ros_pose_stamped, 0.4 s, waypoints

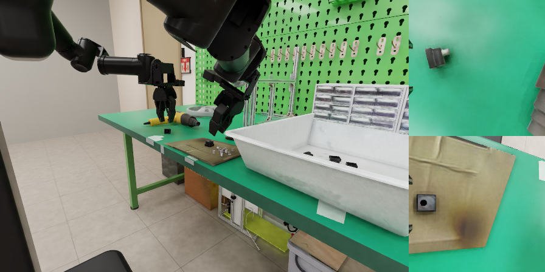R 483 -119 71, -9 44 -89, 98 19 0, 41. L 437 166 71, 2 0 -100, 40 -92 1, 40. Camera -11 -660 255, 60 75 -27, 78 -63 0
right_pose: {position: {x: 0.4831, y: -0.1193, z: 0.0714}, orientation: {x: -0.619, y: -0.750, z: -0.148, w: 0.180}}
right_gripper: {position: 0.0412}
left_pose: {position: {x: 0.4371, y: 0.1657, z: 0.0709}, orientation: {x: 0.979, y: 0.203, z: 0.010, w: 0.003}}
left_gripper: {position: 0.0399}

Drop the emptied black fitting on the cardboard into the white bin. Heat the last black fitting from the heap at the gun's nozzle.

right_pose: {position: {x: 0.4829, y: -0.1193, z: 0.0716}, orientation: {x: -0.618, y: -0.750, z: -0.148, w: 0.180}}
right_gripper: {position: 0.0419}
left_pose: {position: {x: 0.4359, y: 0.1762, z: 0.0676}, orientation: {x: 0.966, y: 0.257, z: 0.001, w: -0.002}}
left_gripper: {position: 0.0408}
